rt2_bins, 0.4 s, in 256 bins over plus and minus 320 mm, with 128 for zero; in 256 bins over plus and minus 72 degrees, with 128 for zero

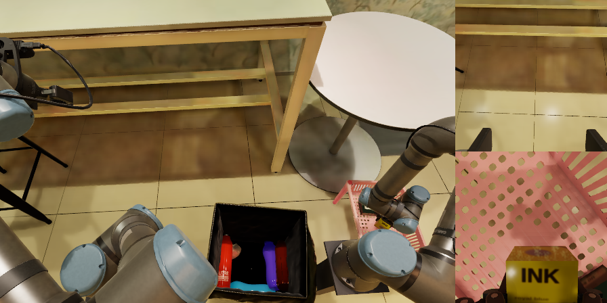R 234 -742 252, -7 2 -100, 69 72 -3, 55. L 371 453 1035, 46 2 -89, 3 -100 0, 87. Camera -123 15 1548, 53 -1 -85, -5 -100 -2

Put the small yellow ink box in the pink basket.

0 128 128 128 128 128 128 210 128 128 128 128 128 128 1
